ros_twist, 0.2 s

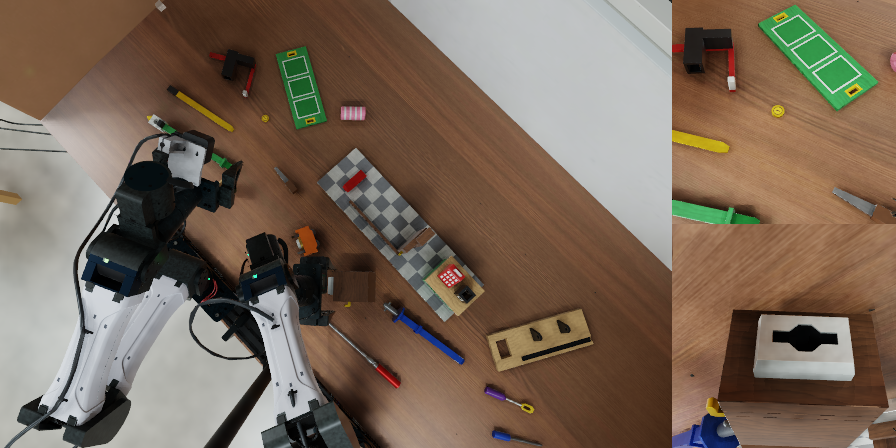R 191 33 62, 35 -37 -86, 71 71 -2, 87. L 210 345 222, 73 35 -59, 43 -90 -1, 93. Camera 236 56 911, 7 8 -99, 72 -69 -1

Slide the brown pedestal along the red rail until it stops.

right_twist: {linear: {x: 0.002, y: 0.000, z: -0.003}, angular: {x: 0.00, y: 0.00, z: 0.00}}
right_gripper: {position: 0.088}
left_twist: {linear: {x: 0.000, y: 0.000, z: 0.000}, angular: {x: 0.00, y: 0.00, z: 0.00}}
left_gripper: {position: 0.093}
